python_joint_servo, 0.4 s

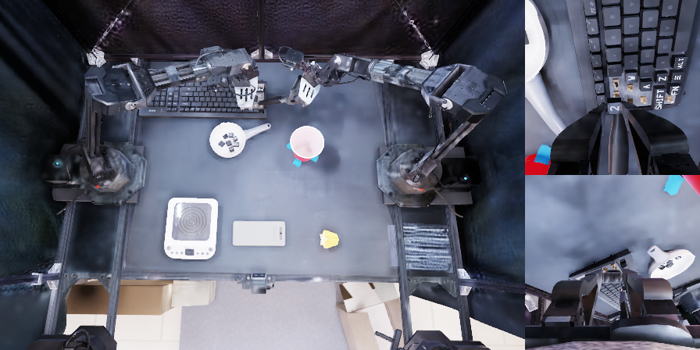R joints -44 8 26 -137 -38 132, 231 -90 94, -3 57 -82, -90 34 27, 23. L joints 29 30 -11 0 69 -151, 236 35 71, 2 -2 -100, 100 -2 2, 14. Camera -254 -15 1004, 25 1 -97, 1 -100 -1
right.servo_j([-0.760, 0.146, 0.450, -2.397, -0.666, 2.298])
right.gripper.move(0.023)
left.servo_j([0.515, 0.523, -0.195, -0.002, 1.208, -2.631])
left.gripper.move(0.014)

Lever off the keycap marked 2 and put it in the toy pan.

right.gripper.move(0.000)
left.servo_j([0.436, 0.353, 0.024, 0.002, 1.179, -2.710])
left.gripper.move(0.000)
